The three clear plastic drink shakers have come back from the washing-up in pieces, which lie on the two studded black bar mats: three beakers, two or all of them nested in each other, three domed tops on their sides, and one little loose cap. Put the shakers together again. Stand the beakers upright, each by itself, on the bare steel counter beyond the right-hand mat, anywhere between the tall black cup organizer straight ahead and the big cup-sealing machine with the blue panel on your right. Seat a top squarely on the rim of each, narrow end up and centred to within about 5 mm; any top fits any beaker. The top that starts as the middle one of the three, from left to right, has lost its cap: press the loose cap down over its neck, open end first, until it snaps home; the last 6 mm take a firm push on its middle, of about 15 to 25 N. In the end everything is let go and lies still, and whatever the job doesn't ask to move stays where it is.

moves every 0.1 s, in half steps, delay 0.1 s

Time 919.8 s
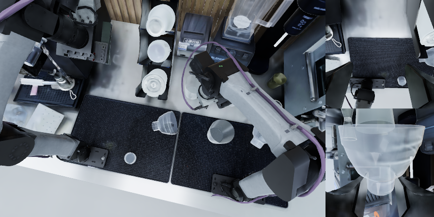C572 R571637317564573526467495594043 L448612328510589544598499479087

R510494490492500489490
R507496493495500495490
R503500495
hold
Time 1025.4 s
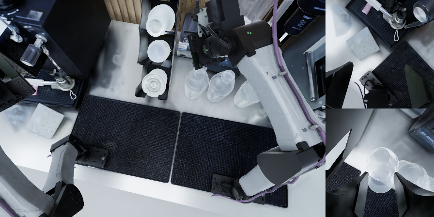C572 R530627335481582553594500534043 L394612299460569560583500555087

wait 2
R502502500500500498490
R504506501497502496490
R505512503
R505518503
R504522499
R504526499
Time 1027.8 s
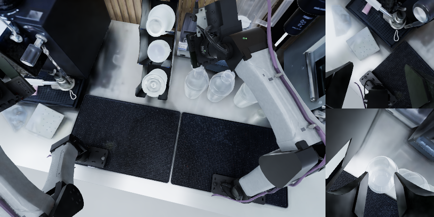C572 R529629339479578558594500534043 L394612299460569560583500555087

R512534475484502493490
R512534475484502493490
R512534477484502493490
R510534478484502493490
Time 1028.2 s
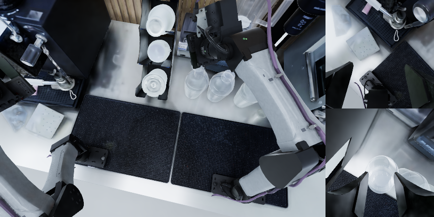C572 R529629339479579558594500534043 L394612299460569560583500555087

R510534478484502493490
R510534478484502493490
R510534478484502493490
R510534478484502493490
R510534478484502493490
R510532478484502493490
R510532478484502493490
R510532478484502493490
R512532475482502493490
R513530471482502493490
R513524471482502493490
R511516474482502493490
R512506475482502493490
R507496482487500494490
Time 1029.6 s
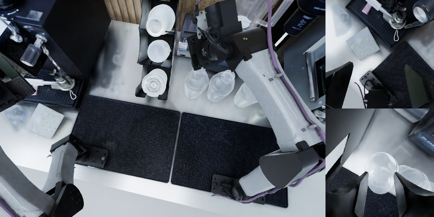C572 R530631336480582554594500534043 L394612299460569560583500555087

R501476496
R502468498
R498464502502500500490
R494458513509500503490
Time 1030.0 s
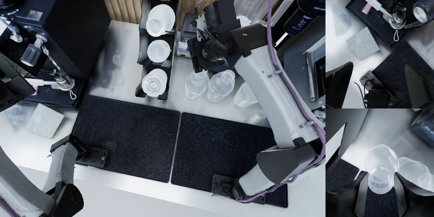C572 R531631334483586548594500534043 L394612299460569560583500555087

R495460515511500504490
R495462515511500504490
R495466515511500502490
R495466515511500502490
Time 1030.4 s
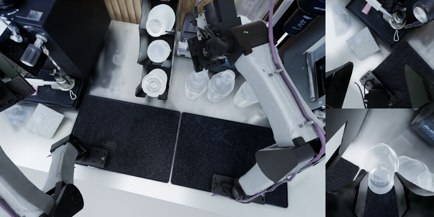C572 R531630334483586548594500534043 L394612299460569560583500555087

R493468518511500504490
R493470518511500504490
R495474515511500502490
R496484511507500503490
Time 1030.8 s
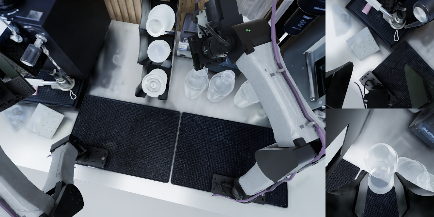C572 R531628335482585550594500534043 L394612299460569560583500555087

R497490509
R497494507
R499496504
hold
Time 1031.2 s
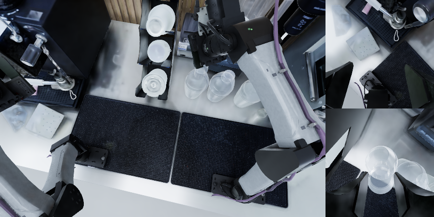C572 R531626335482584551594500534043 L394612299460569560583500555087

hold
hold
hold
hold
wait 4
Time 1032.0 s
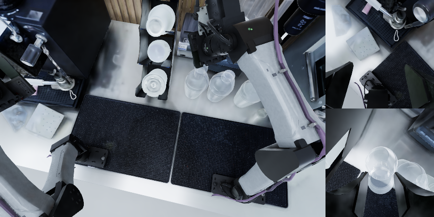C572 R531626336481583552594500534043 L394612299460569560583500555087

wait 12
R500504500
R500504502502500500490
R500510502
R502514500
R502512498
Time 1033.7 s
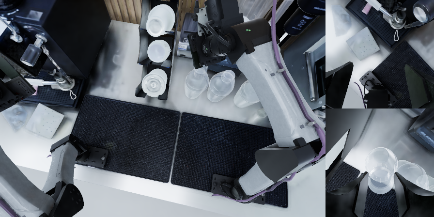C572 R531628336482584551594500534043 L394612299460569560583500555087

R502506500
R502500500506500501490
R502496498507500503490
R503496491
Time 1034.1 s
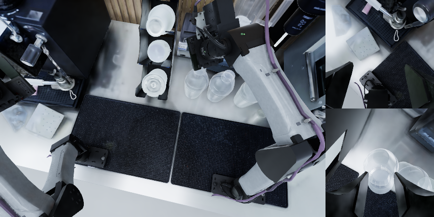C572 R531632337482583552594500534043 L394612299460569560583500555087

R504500487
R503498491
R504492491
R504490489
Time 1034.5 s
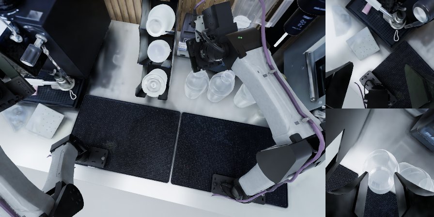C572 R531636337482584551594500534043 L394612299460569560583500555087

R504486489
R504486487
R504486487
R504486487
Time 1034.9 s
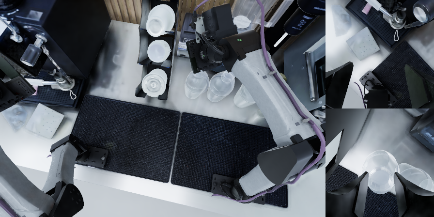C572 R531636337482583552594500534043 L394612299460569560583500555087

R504486487
R504486487
R504486489
R503488491
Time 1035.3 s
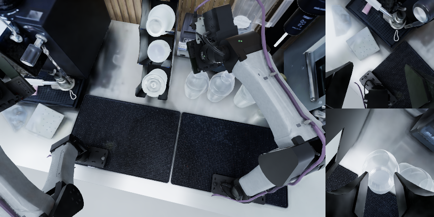C572 R531636336481583553594500534043 L394612299460569560583500555087

R503490493
R501494494
R501500494
R501502496
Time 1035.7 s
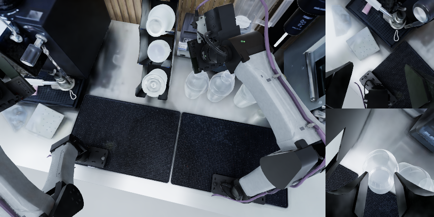C572 R531634336481582554594500534043 L394612299460569560583500555087

R501502496
R501502496
hold
hold
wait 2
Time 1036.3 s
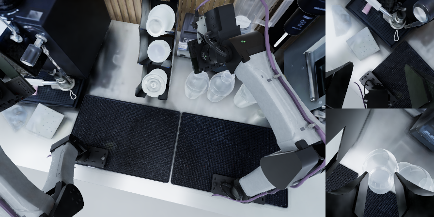C572 R531634335481583553594500534043 L394612299460569560583500555087

hold
R498500502500500498514
R498500502500500498514
R498500502500500500513
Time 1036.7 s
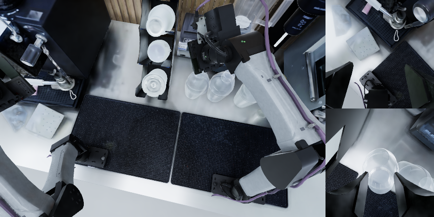C572 R531634335481583552594500534049 L394612299460569560583500555087

R497498505
R497498507
R497498507
R497498507
R505502485489502496500
R511508470479504494500
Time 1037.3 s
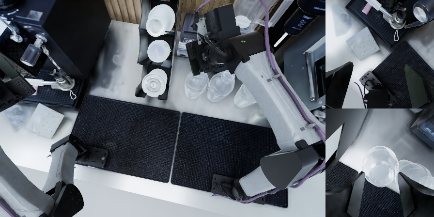C572 R532635334482584552594500534055 L394612299460569560583500555087

R514510465476504492500
R509504472474508492500
R506500479470510491500
R498492502477510494500
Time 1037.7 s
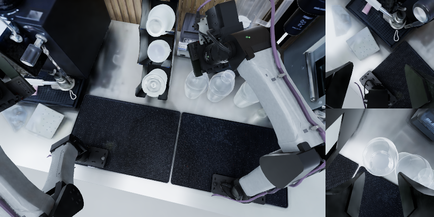C572 R533631331484587546594500533055 L394612299460569560583500555087

R495492517485510497500
R499508506487508496460
R502520498487508494460
R505526493487506494461
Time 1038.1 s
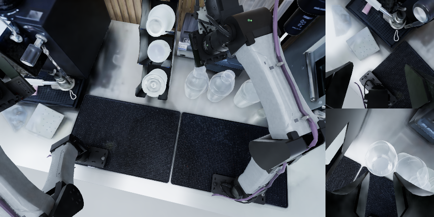C572 R532626334484588545595501532028 L394612299460569560583500555087

R504524497489506496484
R504524501491506496495
R502522502491506496500
R503520504493506497500
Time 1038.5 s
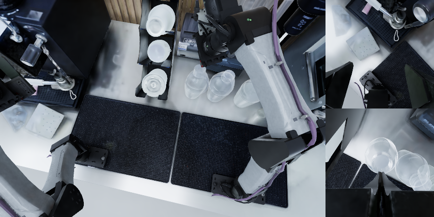C572 R532627333485590542595501531000 L394612299460569560583500555087

R502512502495504497500
R502504500
hold
hold
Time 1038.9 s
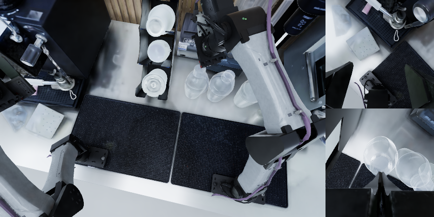C572 R532630333487591540596500529000 L394612299460569560583500555087

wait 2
R497500507504500501500
R496502513507500503500
R496514511
R495526507502500502500
R501538492496500499500
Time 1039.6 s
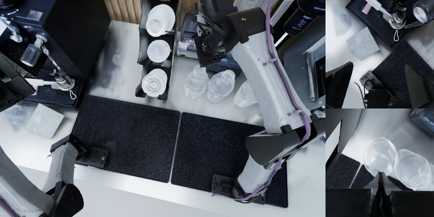C572 R532631334488591540596500529000 L394612299460569560583500555087

R503534485491500497500
R508544474485500495500
R510560468476500492500
R513574457470500489500
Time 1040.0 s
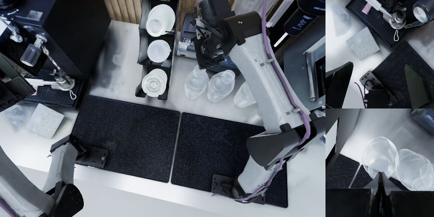C572 R532633334488591539596500528000 L394612299460569560583500555087

R515588448463498486500
R520600442457498486500
R522614433448498483500
R524620429446498481500
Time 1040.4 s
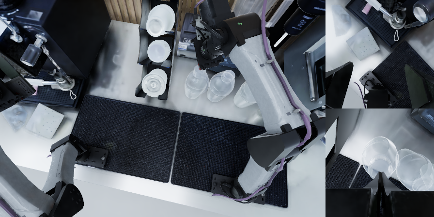C572 R533634333488591539596500528000 L394612299460569560583500555087

R524622429443498480500
R524618429446498481500
R524616431446498481500
R524618431446498481500
R522616431446498481500
R519610440452498482500
R516604452459498485500
R510580468470498489500
R505558483481498493500
R505538483487498496500
R503516483491498497500
R506490479491498497500
R508466474489498496500
R501444494500498500500
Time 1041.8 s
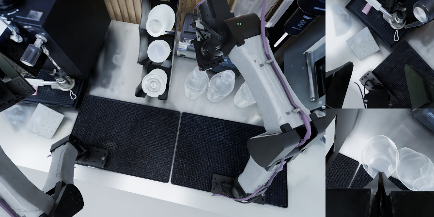C572 R533634332489592537596500528000 L394612299460569560583500555087

R494436513509498504500
R497462507
R498490498
R500510490493498497500
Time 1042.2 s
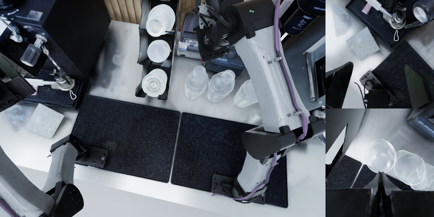C572 R532623335487589543596500528000 L394612299460569560583500555087

R501512492493498497500
R501508496
R499506496
hold
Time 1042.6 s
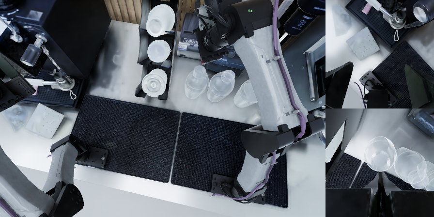C572 R532624334488591540596500528000 L394612299460569560583500555087

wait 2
R500502498500498500540
R500500498500500500540
R500502498500500500540
R498502498500500500531
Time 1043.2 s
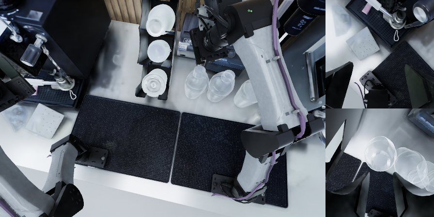C572 R532625334488591540596500528045 L394612299460569560583500555087

R500500500500500500526
R498496500502500502511
R498496500
R498496500
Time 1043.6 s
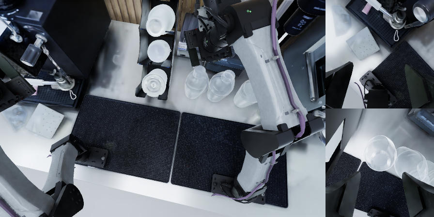C572 R532626333488591539596500528070 L394612299460569560583500555087

R498490502
R493490518511500504500
R487492529516500507500
R490512522511500504500
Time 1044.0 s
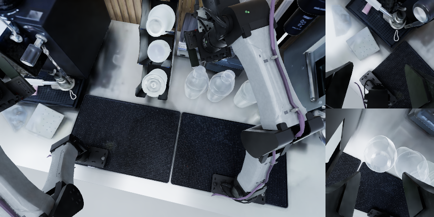C572 R532627334488591540596500528070 L394612299460569560583500555087

R494528511507500503500
R498532502
R498524500507500503500
R495504507509500504500
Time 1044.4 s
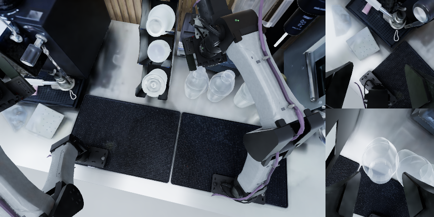C572 R532635334489592537596500528070 L394612299460569560583500555087

R494496511511500506500
R494498509511500506500
R497496505509500504500
R496494503509500504500
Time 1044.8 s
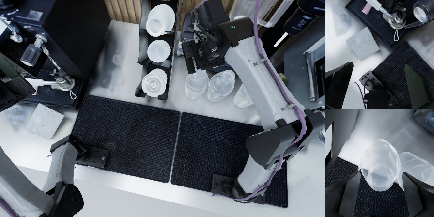C572 R532639335489592538596500528070 L394612299460569560583500555087

R496492503509500504500
R498494498507500503500
R498494498
R499496496505500503500
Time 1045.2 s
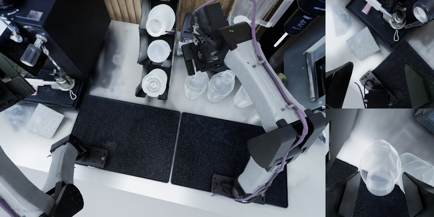C572 R532642335488591539596500528070 L394612299460569560583500555087

R501496492502500502500
R499490494
R499484496
R498482498
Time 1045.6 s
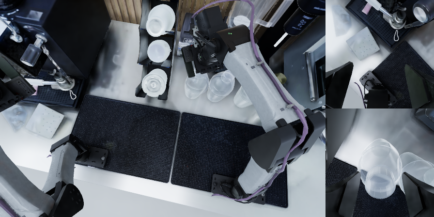C572 R532643334489592538596500528070 L394612299460569560583500555087

R498482498
R498482498
R498484498
R498484498
R498488498
R500496498
hold
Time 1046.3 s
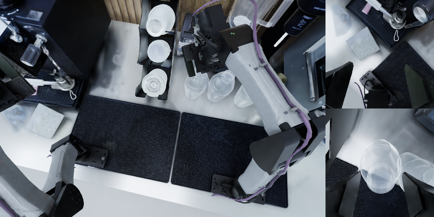C572 R532641334488591540596500529070 L394612299460569560583500555087

R500504500
hold
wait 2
R500502500500500500460
R500502500500500500460
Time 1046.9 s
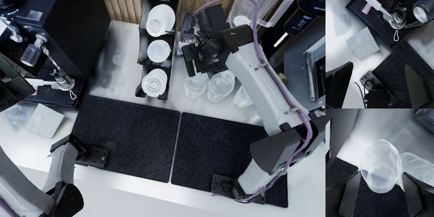C572 R532641334488591540596500529062 L394612299460569560583500555087

R500502500500500500460
R500502500498500500460
R500500500500500500460
R500500500500500500460
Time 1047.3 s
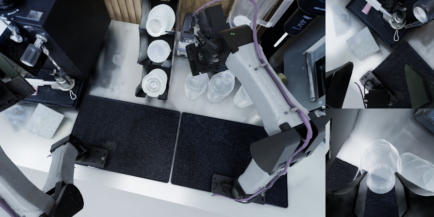C572 R532641334488591540596500529043 L394612299460569560583500555087

R498496502505500503490
R499490504511500504490
R499484504517500505490
R497476505526500508490
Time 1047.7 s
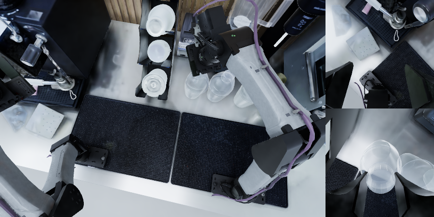C572 R532641333487590542596500529043 L394612299460569560583500555087

R496476503526500508490
R496474501526500508490
R496476509521500504490
R496482513517500503490
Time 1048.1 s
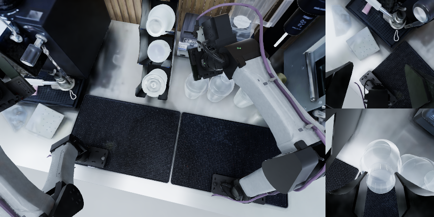C572 R532640331484586549596501529043 L394612299460569560583500555087

R495484517513502502490
R499488514508502501490
R498486513508502501490
R500488512508502501490
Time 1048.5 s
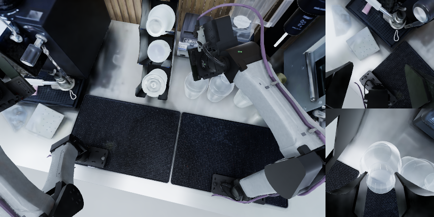C572 R532639331483584552596501529043 L394612299460569560583500555087

R500488510506502499490
R501490506
R501492504
R501492504
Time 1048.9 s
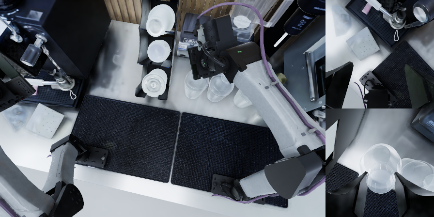C572 R532639332484583554596500529043 L394612299460569560583500555087

R498492502
R498492502
R498492502
R498492502
R498494502
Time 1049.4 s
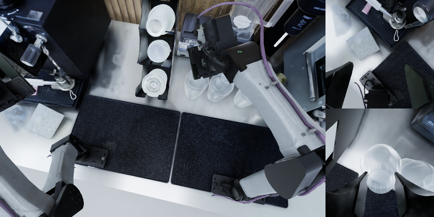C572 R532638333484582554596500528043 L394612299460569560583500555087

hold
hold
R502504498
R502504498
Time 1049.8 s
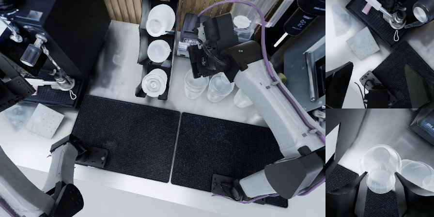C572 R532637333484582555596500528043 L394612299460569560583500555087

R502504498
R502504498
R502504498
R502504498
R502504498
R502506498
R500508500500498500490
R502512500
R502518500
R502522498
R504526497
R502518500
R500510502
R501502504
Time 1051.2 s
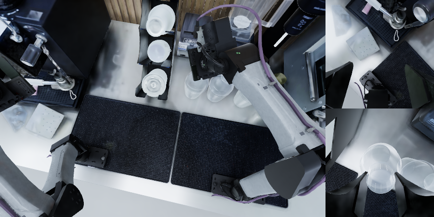C572 R532640332485583553596500528043 L394612299460569560583500555087

R501504504
R500504502
R500504502
hold
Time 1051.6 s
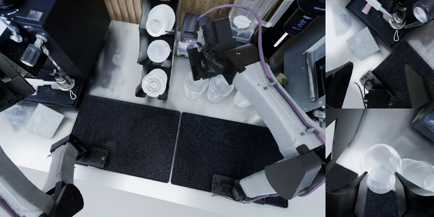C572 R532640332484583554596500528043 L394612299460569560583500555087

hold
hold
hold
hold
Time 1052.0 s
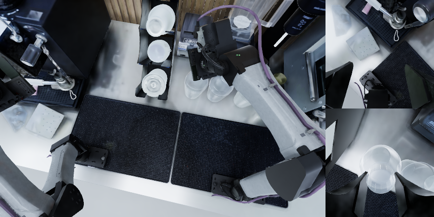C572 R532640333484582555596500528043 L394612299460569560583500555087

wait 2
R500502498498500500526
R500502498498500500526
R500502498498500500523
hold
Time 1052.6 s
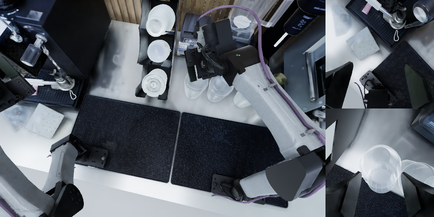C572 R532640333484582555596500529067 L394612299460569560583500555087

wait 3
R507498484493500497500
R513494469489500496500
R516468454487500496500
R519440446489500496500
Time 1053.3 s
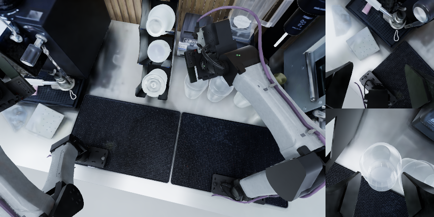C572 R533641331484583553596500529068 L394612299460569560583500555087

R532418439
R545412433
R559436422494502501508
R569458422492504499508
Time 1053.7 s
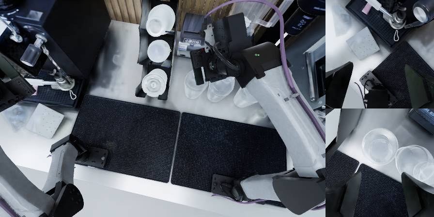C572 R536629323484583553596500529069 L394612299460569560583500555087

R566478429490504500505
R563498423486502499500
R561506422484502499500
R559508424484502499500
